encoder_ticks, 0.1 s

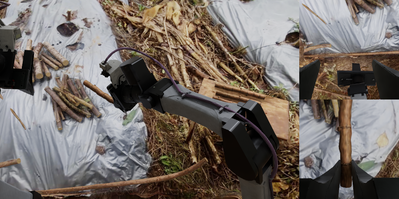R joints 47 115 94 -16 -9 -5, 358 112 144, 42 68 -60, 84 -54 -2, 17. L joints 11 85 111 -88 4 10, 267 358 305, 47 2 -88, 0 -100 -2, 87. Camera -131 -22 787, 62 3 -78, 5 -100 0
2584,3353,3112,1867,1947,1991,17,2177,3011,3308,1042,2096,2166,87

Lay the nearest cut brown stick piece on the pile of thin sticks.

2644,3525,3344,1867,1999,2022,0,2177,3011,3308,1042,2096,2166,87
